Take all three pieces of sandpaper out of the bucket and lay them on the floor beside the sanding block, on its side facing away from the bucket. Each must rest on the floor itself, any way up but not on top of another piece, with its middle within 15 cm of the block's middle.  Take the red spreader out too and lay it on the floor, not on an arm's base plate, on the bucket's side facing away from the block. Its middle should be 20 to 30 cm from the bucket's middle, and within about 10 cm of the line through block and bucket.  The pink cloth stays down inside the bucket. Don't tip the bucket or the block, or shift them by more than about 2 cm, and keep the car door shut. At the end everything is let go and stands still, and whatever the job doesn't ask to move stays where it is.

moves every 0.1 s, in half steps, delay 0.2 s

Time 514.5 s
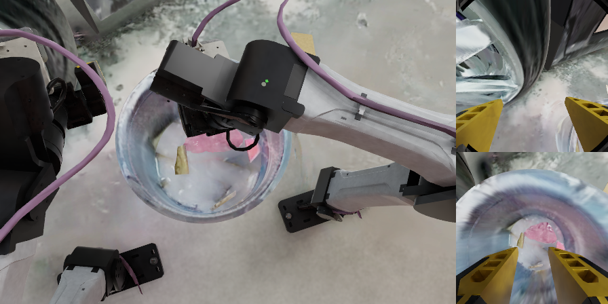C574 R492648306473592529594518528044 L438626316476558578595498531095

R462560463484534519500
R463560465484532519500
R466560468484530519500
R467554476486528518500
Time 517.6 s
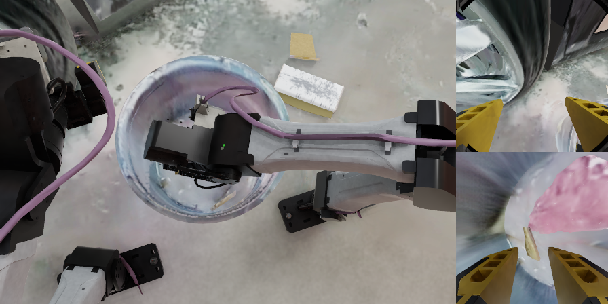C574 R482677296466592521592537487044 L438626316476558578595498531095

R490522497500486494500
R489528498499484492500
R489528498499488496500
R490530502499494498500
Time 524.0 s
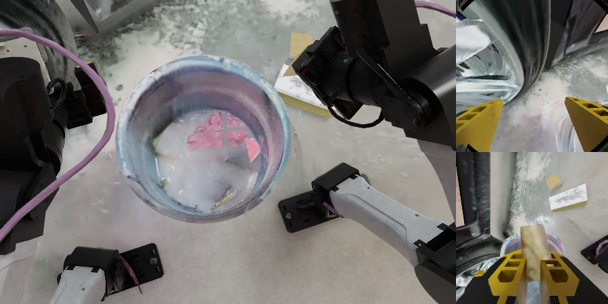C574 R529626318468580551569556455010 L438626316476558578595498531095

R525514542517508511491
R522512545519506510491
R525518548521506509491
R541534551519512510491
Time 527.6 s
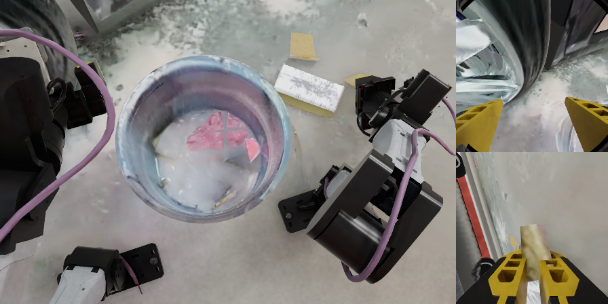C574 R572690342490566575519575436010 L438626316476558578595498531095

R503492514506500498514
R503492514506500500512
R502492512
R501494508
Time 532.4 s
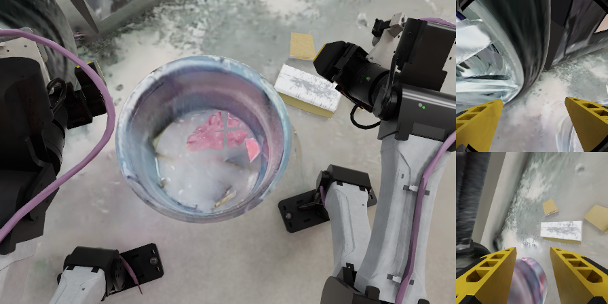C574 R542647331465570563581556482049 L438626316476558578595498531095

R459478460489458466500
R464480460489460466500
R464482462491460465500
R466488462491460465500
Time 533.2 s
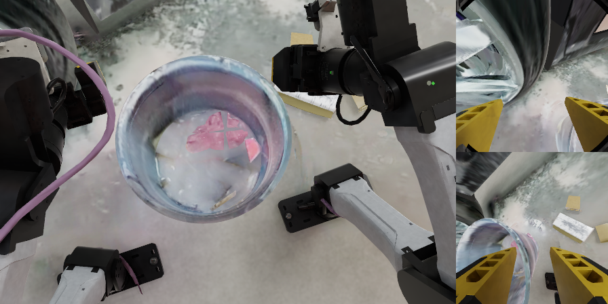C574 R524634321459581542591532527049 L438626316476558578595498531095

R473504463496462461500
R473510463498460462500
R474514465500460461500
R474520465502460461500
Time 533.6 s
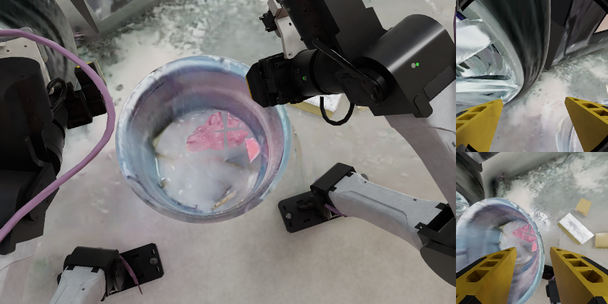C574 R516631316462587532585520548049 L438626316476558578595498531095

R475522467502460461500
R477528468502460461500
R482530468502458461500
R484538470504456460500
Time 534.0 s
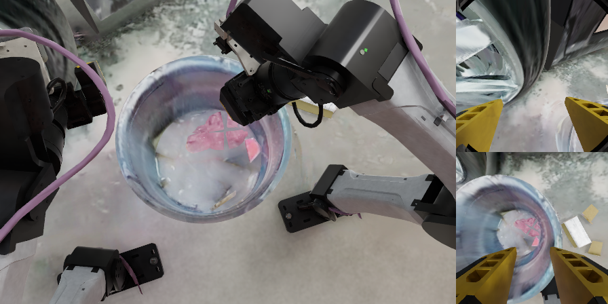C574 R507634310469592523573508568049 L438626316476558578595498531095

R487544473504456460500
R495548476503456458500
R502552478503456458500
R510558481503456456500
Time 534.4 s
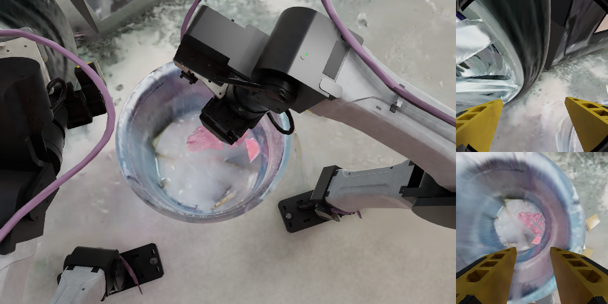C574 R502639305479596517556498583049 L438626316476558578595498531095

R517564483502454454500
R527570486500454451500
R531572486499454451500
R537570490498454449500
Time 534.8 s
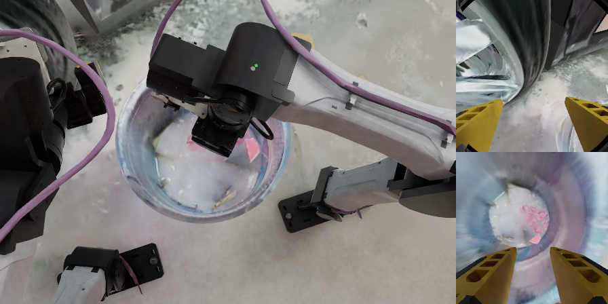C574 R500646303491599514536490593049 L438626316476558578595498531095

R540568491498454449500
R543568494498454449500
R545570496495452448500
R542564499497458452500
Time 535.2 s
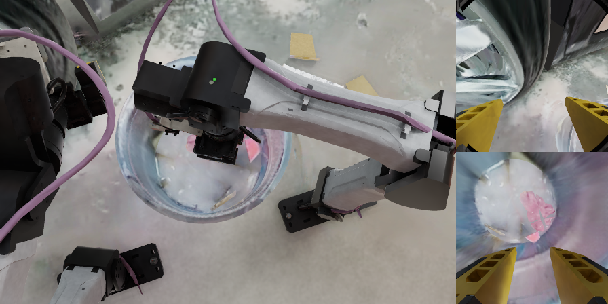C574 R502656302508599511514488598049 L438626316476558578595498531095

R539556500497462458500
R537548501497468465500
R534536500499474470500
R532530501500480472500
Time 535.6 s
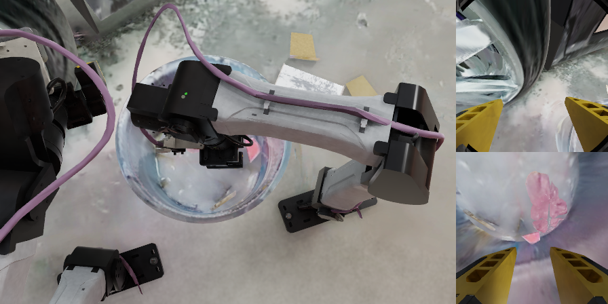C574 R505665302521597511496489599049 L438626316476558578595498531095

R530528499499482475500
R532528499499484475500
R533526498499486475500
R533526498499486475500
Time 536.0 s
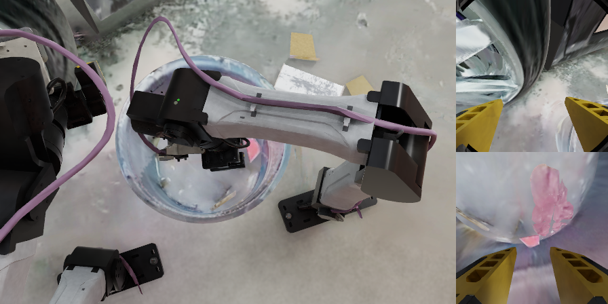C574 R505668302525596512488490599049 L438626316476558578595498531095

R533524498499486475500
R533518496500488477500
R533512496500490478500
R532508494500492478500
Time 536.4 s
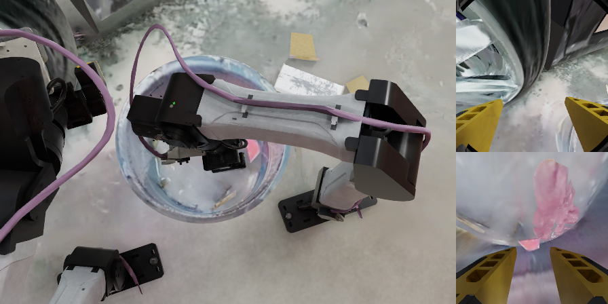C574 R506671303528595513484491598049 L438626316476558578595498531095

R535508495500494478500
R534508494500494478500
R534506494501494480500
R530504495500494483500
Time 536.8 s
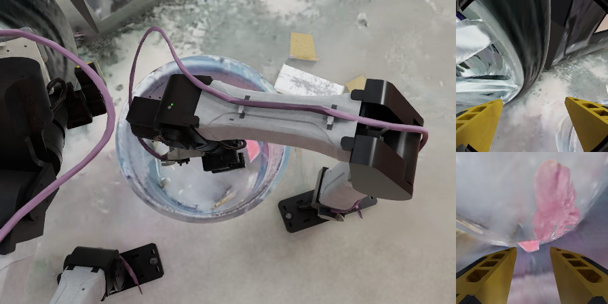C574 R506672303529595513483491598049 L438626316476558578595498531095

R525500497499498485500
R516498498499498492500
R510498498
R506498500
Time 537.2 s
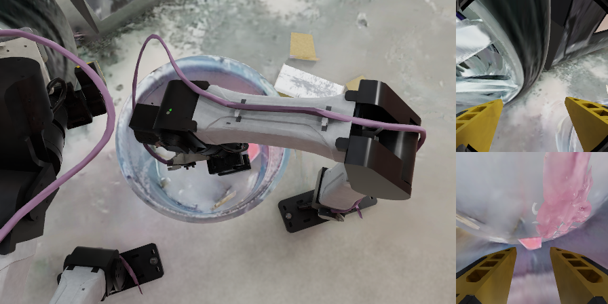C574 R509672302535593514481492598049 L438626316476558578595498531095

R502498499
hold
hold
R499504498497500499500
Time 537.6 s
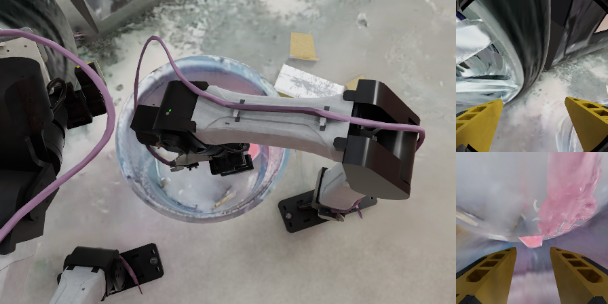C574 R510672302536592514480493598049 L438626316476558578595498531095

R499510496497500497500
R498516494493500494500
R499522492493502492500
R497520493493502494500
R497520493492502495500
R495520491492500497500
R495522491492500495500
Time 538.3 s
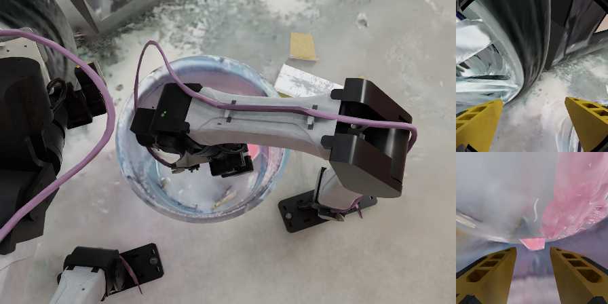C574 R511674302540591512479496598049 L438626316476558578595498531095

R495524491492502495500
R491522493492502497500
R491522493494502500500
R491524493
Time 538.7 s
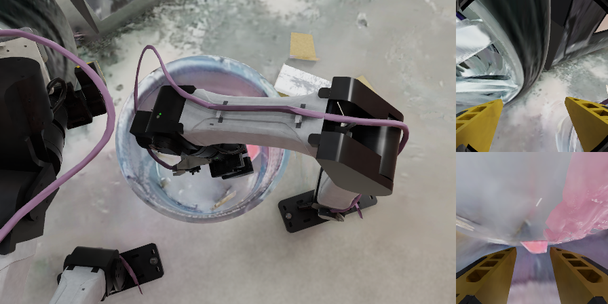C574 R511676301544589510479499598049 L438626316476558578595498531095

R491526493
R489526493
R486526497
R487526499
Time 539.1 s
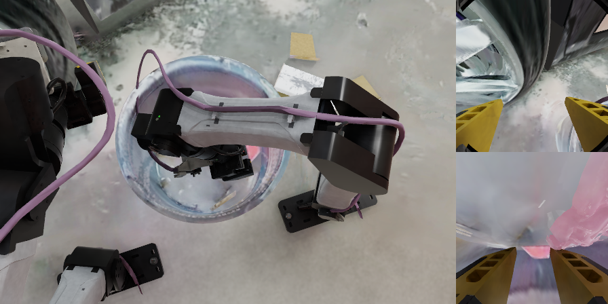C574 R511679301545589509479500598049 L438626316476558578595498531095

R487528499
R489522498
R486524503
R483526506
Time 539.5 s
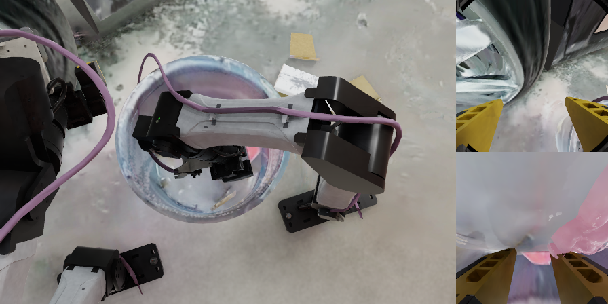C574 R512681301546588509479501598049 L438626316476558578595498531095

R482528509498502505500
R481532512498500507500
R480534514499502509500
R482532515500502511500
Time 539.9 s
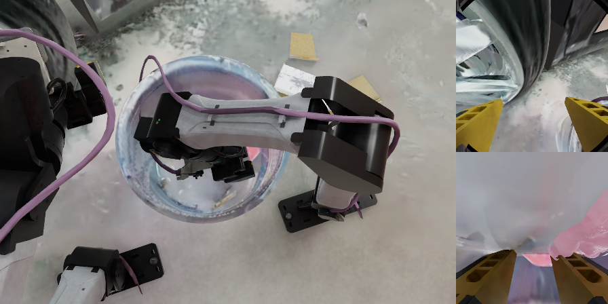C574 R513681301548587508478502598049 L438626316476558578595498531095

R482530513501502513500
R482526513501502513500
R483524511501502513500
R480520510501502513500
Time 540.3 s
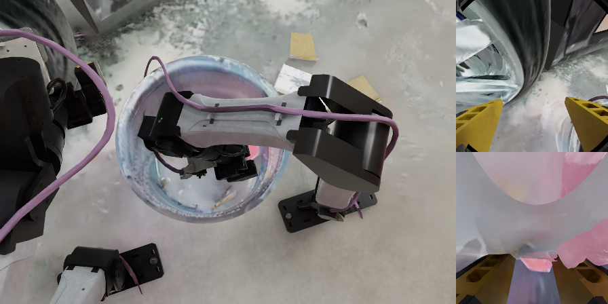C574 R514683301549587508479503598049 L438626316476558578595498531095

R478520509501502515500
R477518507501502515500
R477518507499502515500
R477516507499502515500
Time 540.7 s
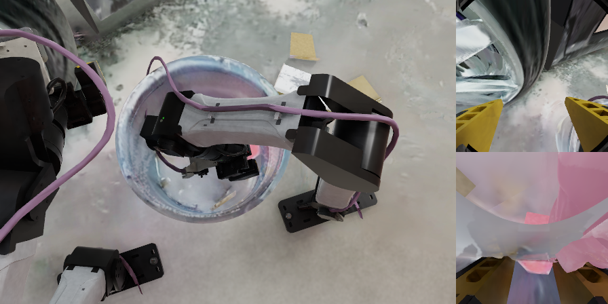C574 R515684302549587509479502598049 L438626316476558578595498531095

R476516505501500513500
R476514505501500513500
R476514505501500513500
R483512506501500513500
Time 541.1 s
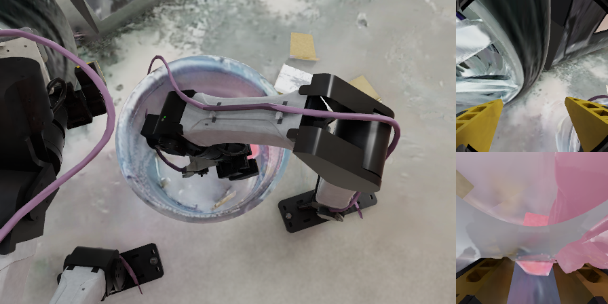C574 R515684302548587508479502598049 L438626316476558578595498531095

R490508508501500513500
R490508508500500511476
R491508505499500509476
R493506503498500507487
R492506501500502506492
R492504501500502506492
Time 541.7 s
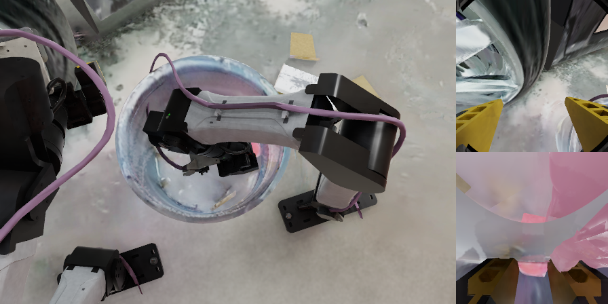C574 R515684303546588509478502598034 L438626316476558578595498531095

R492504501500502504492
R485490499
R480474497
R476446498502504510490
R478418498504502511490
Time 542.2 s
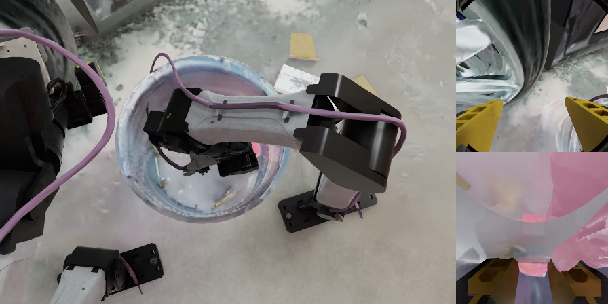C574 R514684303545589509478502597034 L438626316476558578595498531095

R492408497511502517490
R503406492515502522490
R509412490519502527490
R507416495521504528490
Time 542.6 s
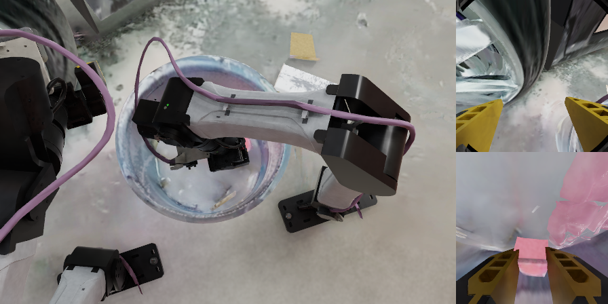C574 R509675303532594511478496598034 L438626316476558578595498531095

R508440499517504517490
R509460501511506507490
R509478501506504500490
R509482501506504498490
